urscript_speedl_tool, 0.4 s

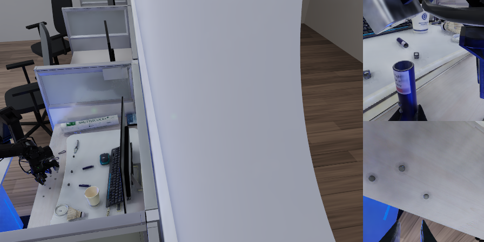R -750 1221 1073, -2 100 -3, 61 -1 -79, 20. L -740 1225 1158, 81 9 -57, -57 -1 -82, 12. Camera 1305, 0 60 80, 100 0 0

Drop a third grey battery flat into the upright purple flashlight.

speedl(in_tool([-0.044, 0.042, 0.094, 0.00, -0.01, -0.06]), a=5) # right
rq_move(193) # right
speedl(in_tool([0.000, 0.000, 0.000, 0.00, 0.00, 0.00]), a=5) # left
rq_move(255) # left
